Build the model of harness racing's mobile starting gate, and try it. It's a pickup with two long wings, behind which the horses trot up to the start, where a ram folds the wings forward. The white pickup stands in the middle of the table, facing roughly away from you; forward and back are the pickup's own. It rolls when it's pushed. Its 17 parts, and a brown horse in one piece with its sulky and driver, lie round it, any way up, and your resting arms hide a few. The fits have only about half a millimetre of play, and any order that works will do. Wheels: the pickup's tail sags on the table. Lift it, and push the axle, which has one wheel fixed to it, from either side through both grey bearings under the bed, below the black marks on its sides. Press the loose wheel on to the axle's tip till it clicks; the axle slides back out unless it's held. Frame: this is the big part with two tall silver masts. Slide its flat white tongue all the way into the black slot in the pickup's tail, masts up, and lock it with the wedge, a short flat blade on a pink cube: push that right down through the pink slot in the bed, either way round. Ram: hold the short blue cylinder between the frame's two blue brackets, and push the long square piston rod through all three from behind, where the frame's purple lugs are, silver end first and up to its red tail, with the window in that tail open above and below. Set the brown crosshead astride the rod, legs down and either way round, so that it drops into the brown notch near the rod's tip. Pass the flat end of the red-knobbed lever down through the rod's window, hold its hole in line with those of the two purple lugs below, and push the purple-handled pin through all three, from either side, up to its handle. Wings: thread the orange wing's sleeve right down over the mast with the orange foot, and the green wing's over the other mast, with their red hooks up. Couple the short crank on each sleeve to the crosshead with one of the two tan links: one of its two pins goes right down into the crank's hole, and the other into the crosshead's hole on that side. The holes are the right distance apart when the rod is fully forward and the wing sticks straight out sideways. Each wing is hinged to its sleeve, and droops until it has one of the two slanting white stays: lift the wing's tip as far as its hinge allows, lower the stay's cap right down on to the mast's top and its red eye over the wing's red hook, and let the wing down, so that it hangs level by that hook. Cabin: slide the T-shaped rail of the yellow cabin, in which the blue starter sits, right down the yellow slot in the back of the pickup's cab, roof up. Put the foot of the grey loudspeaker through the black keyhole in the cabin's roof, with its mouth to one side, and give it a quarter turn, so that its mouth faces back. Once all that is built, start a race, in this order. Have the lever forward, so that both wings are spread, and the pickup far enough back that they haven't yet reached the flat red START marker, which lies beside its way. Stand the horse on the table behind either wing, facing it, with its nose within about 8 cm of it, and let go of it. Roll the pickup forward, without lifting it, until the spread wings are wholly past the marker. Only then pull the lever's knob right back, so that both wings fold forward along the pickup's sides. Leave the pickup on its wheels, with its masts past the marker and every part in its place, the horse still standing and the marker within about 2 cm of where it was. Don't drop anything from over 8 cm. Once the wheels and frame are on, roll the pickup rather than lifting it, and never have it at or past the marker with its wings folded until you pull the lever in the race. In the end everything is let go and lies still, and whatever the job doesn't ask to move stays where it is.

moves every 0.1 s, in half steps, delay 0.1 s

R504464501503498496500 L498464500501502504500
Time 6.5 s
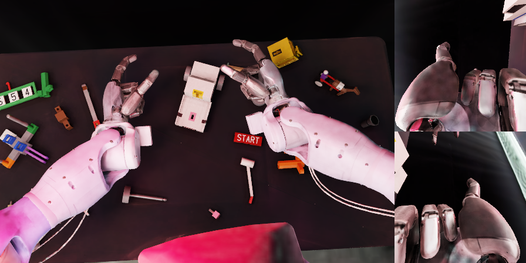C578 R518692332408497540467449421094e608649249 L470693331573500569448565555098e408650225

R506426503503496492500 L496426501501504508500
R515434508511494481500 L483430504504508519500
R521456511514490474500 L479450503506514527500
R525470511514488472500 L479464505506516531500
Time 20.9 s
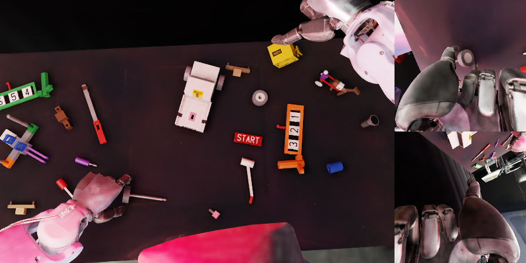C578 R543657343443578524503531405094e617612247 L451730255515599502510497599052e389623202

L502504500
L500502500500500500460
L500500502500500500460
L500500500500500500461
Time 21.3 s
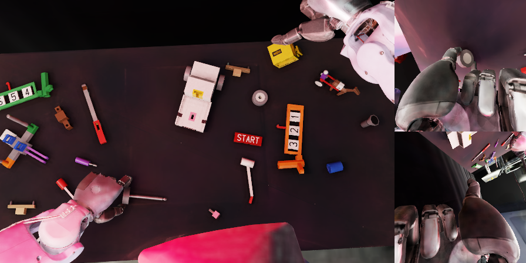C578 R543657343443578524503531405094e617612247 L451731255515599502510497599041e390623203

L500500500500500500461
L500500500500500500461
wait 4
R498504500 L499488504
R496506497 L499478508
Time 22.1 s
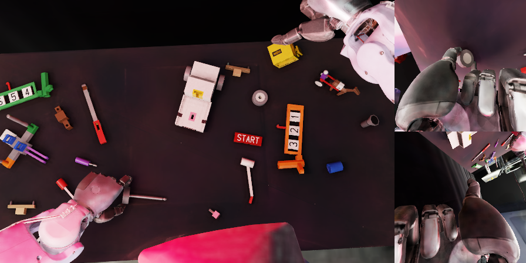C578 R543657343443578524502531405094e617612247 L451731256515599502510497599041e389623203

R494508497 L501474510500502498490
R494508497500502502500 L501472510
R494508497 L501472510
R496508497 L501472510502500498490
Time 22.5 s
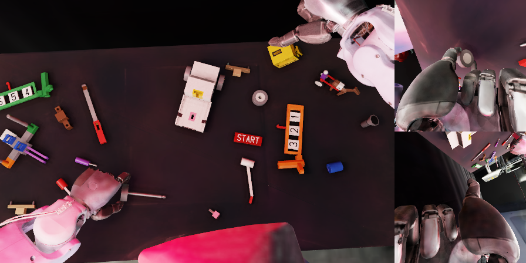C578 R542658343442578524502531405094e617613247 L451725257515599502511497599041e389622199

R498506498 L499482506
R496506497 L498486512
R494506497 L501484520502502498490
R494508497500502502500 L501482524
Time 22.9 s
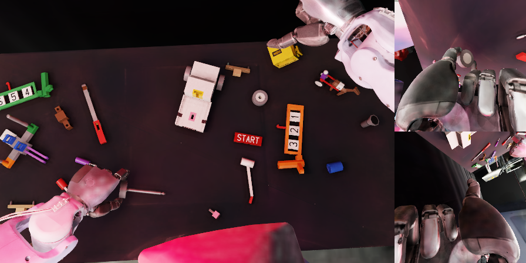C578 R542659342442578524501531405094e617613247 L451721260516599503511496599041e388621197

R496508497 L501482522502502498490
R497508496 L501482522
R495508495 L501482522502502498490
R496506497 L502486518
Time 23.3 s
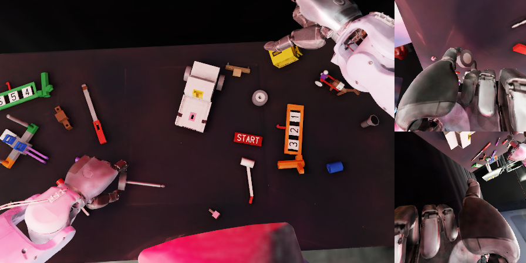C578 R541661342442577525500531405094e617614247 L451718264517598504512494599041e388620198

R496508497 L502488518502502498490
R494510497498502500500 L501486522504502499490
R493510495 L501484524
R493510495500502502500 L501484524503502496490
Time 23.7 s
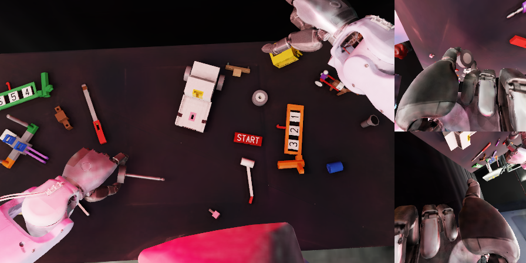C578 R540662341442578525500530405094e617614247 L451715269518598506513492599041e388619199

R494510497 L502486518
R491514495500502502494 L502488518502502498490
R487518492500502502494 L501488522
R485522490500502502492 L503488527503502496490
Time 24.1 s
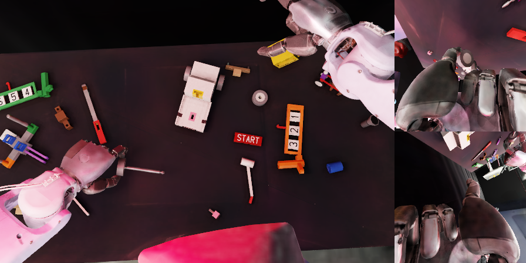C578 R538665340441577526498530405090e617615248 L451712273520598507514490599041e389619201

R485522490500502502494 L503492527504502497490
R485522490498504502492 L503496525
R485522490498504502495 L503498525502502498490
R485522490499502504492 L503502527504504497490
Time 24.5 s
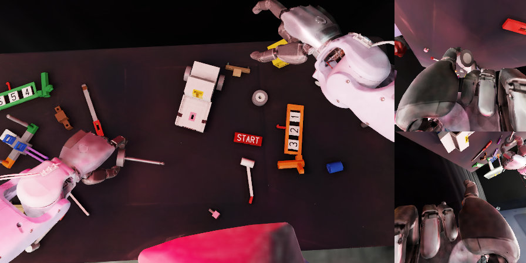C578 R535669338441576527495529405078e616616249 L451711279522597509515488598041e390619205

R485522490499502504494 L503506527
R485522490500504502492 L503508525503502496490
R483522490500504502495 L503508525
R483522490 L503508523502502498490
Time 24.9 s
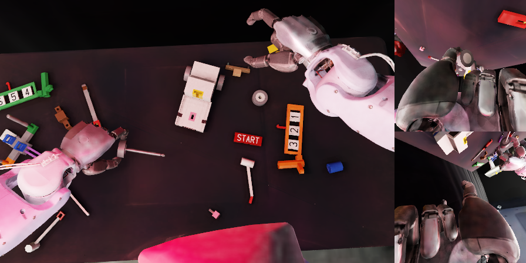C578 R532674336439574528492529405066e615618250 L451712284524596511516485598041e391619210

R485522490500502502500 L503508525504504497490
R485522490 L503510525504504497490
R485524490498502502500 L503510523
R485522490497504504500 L503508523502502498490
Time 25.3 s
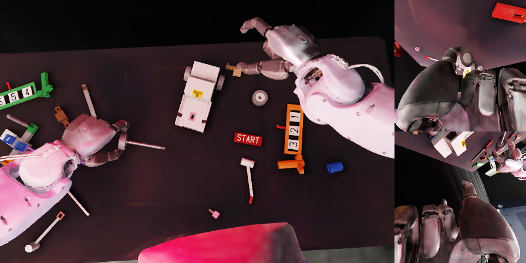C578 R528678334439574529490529405064e614620251 L452714289526596513517482597041e393621215

R485522490 L505508525504504497490
R485522490500502502500 L505510525504504497490
R483522490500504502500 L503510525
R483522490 L503508525503502496490
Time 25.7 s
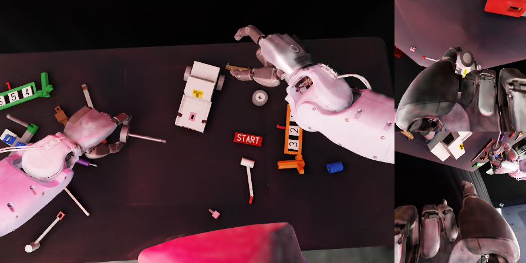C578 R525683332438573530487528405064e612622252 L452716295527595515519480596041e396623219

R485522490500502502500 L505508523505502495490
R485522490499502504500 L505510523504504497490
R483522488500502502500 L505510525
R485522490500504502500 L505508525503502496490
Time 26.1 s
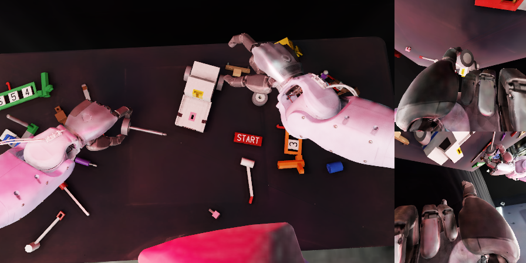C578 R522687330437572531485527405064e610624254 L452718300530594517520477595041e398625223

R485522490 L505508523505504495490
R485522490498502502500 L503510523504504497490
R485522490500504502500 L505510525504502497490
R485522490499504504500 L505510525504502497490
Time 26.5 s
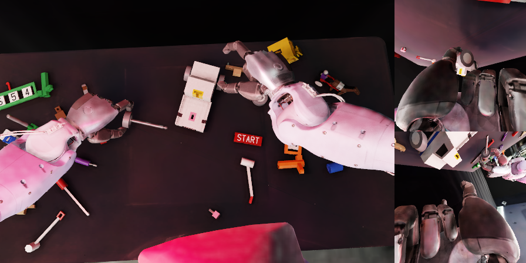C578 R519692328437571532482527405064e608627256 L452720305533593519521473594041e401628227

R483522490 L505510523504504497490
R485520490500502502500 L505508523504504497490
R485522490500504502500 L505508523504504497490
R485522490 L507510525505504495490
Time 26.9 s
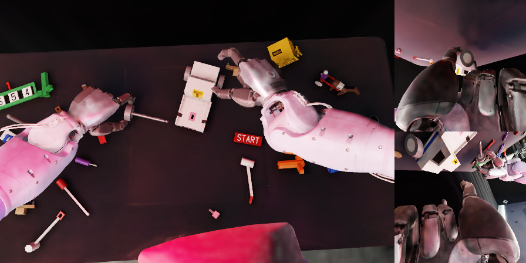C578 R515696326436569533479526406064e605629257 L453722310535591521523470593041e405632231

R485520490500502502500 L507510523505504495490
R491512495 L504506513
R493512495500502502500 L505506511502502498490
R491516495 L506508515504502497490
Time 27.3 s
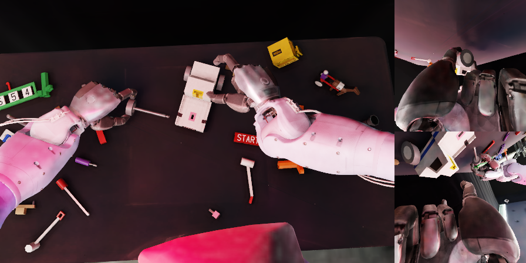C578 R513700324436569534477526406064e603632258 L454724314538590523524467591041e408636233

R489516494 L506508513
R491512495498502502500e499522496 L507508511502502498490
R493512495e501524494 L507508511
R495514495 L507508509502502498490
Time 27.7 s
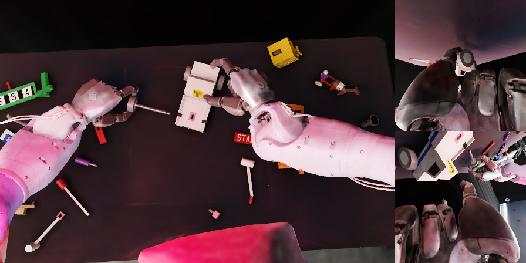C578 R511702323436568535476525406064e602635259 L454726317539589524524464590041e411639235

R492510497 L505506509
R494510497500502500500 L505508507502502498490
R496510497 L507508505
R494510499 L508506503
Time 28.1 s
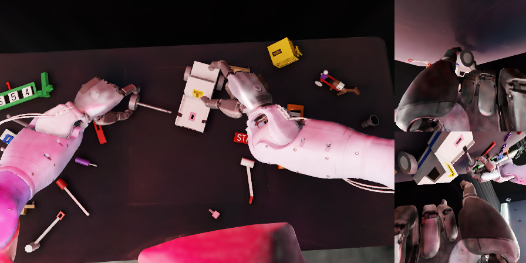C578 R510705322436568535475524406064e601637259 L455728319540588525525463589041e413642236

R494508499e501520494 L505504505
R496506497500500502500e503522492 L503506504502502498490
R500508498 L506506503
R498506500 L506504501
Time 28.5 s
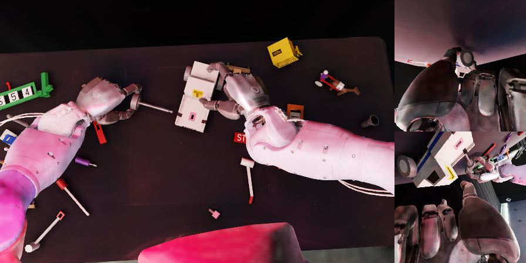C578 R509706322435568535475524406064e600640258 L456729319541588526526462589041e415643237

R496506499
R496506499
R496506499
R496506499500502500500e501518494
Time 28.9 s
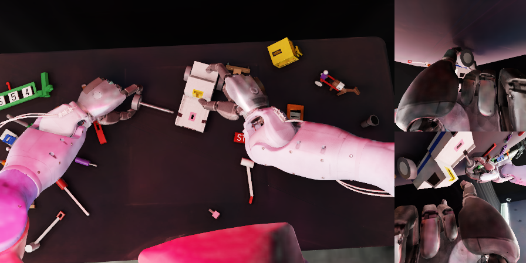C578 R508707322435568535475524406064e600641258 L456730319541587526526462589041e416644237

R496506499e501520492
R498508500
R498506500 Le497508494
R498506500 Le495508493
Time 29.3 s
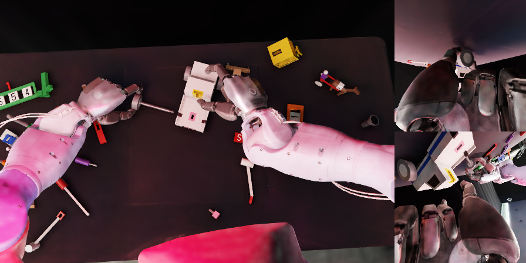C578 R508709322436568536474524407064e600643257 L457730320541587526526462589041e416644237

R498504500
hold
hold
hold
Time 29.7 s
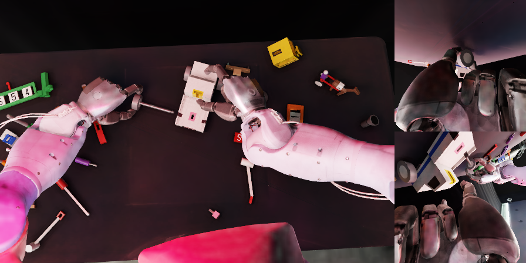C578 R507709322436568536474524407064e599644257 L457730319541587526526462589041e415645236

hold
hold
hold
R497508504
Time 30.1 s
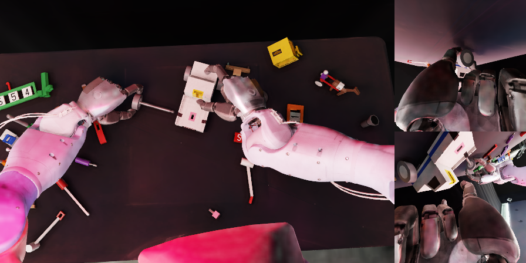C578 R507709322436568536474524407064e599644257 L457730320541587526526462589041e415645236

R495514505
R494514503
R494512503
R496512503e495520493
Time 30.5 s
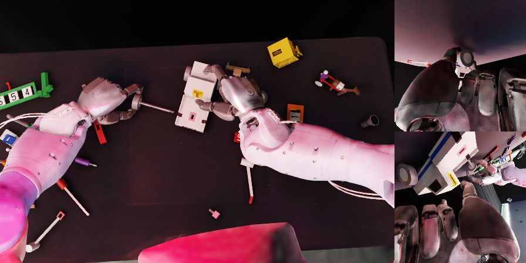C578 R506712323436568536474524407064e597646258 L457730319541587526526462589041e415645236

R496512503e497522492
R497512504
R496506501
R498506502
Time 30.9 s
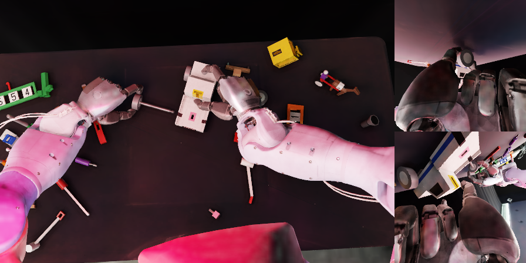C578 R505714324436568536474524407064e596649257 L457730319541587526526462589041e415645236

R498508502
R498508502
R498506502
R497506504e499516492
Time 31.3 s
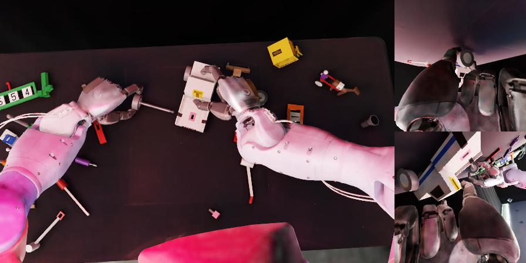C578 R505715324436568536474524407064e595650257 L457730319541587526526462589041e415645236

R496506503e499518492
R498508500
R498508502
R498506502
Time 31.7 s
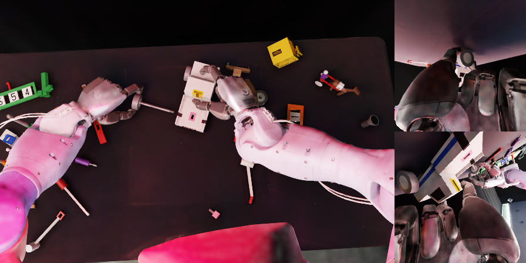C578 R504717325436568536474524407064e595652256 L457730319541587526526462589041e415645236

R498504502500500502490
R498506502500500502490
R498508502
R498504502
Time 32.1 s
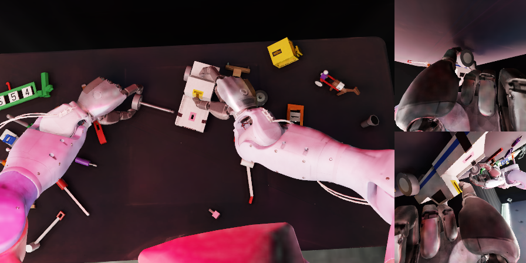C578 R504718325435567536474524407054e594653256 L457730319541587526526462589041e415645236

R500502500500500500460
R500500500500500500460e503508494
R500500500500500500460e503508494
R500500500500500500460
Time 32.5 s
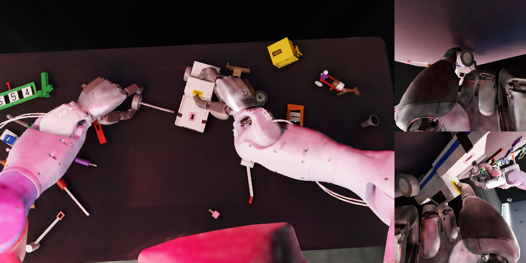C578 R504718325435567536474524407045e594654255 L457730319541587526526462589041e415645236

R500500500500500500460
hold
hold
hold
hold
